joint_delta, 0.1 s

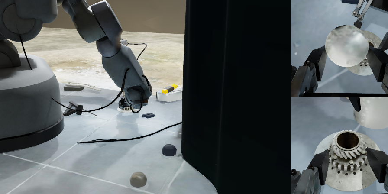R joints -39 67 -42 47 20 22 -30, 370 31 29, 18 82 -55, 98 -21 1, 52. L joints 27 -50 50 -73 -25 9 29, 408 52 93, 13 -60 -79, -98 -21 0, 52. Camera -125 -1197 530, 41 85 -32, 90 -43 0

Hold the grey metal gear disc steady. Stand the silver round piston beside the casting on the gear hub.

R500500500500500500500486 L479492523513531467547486
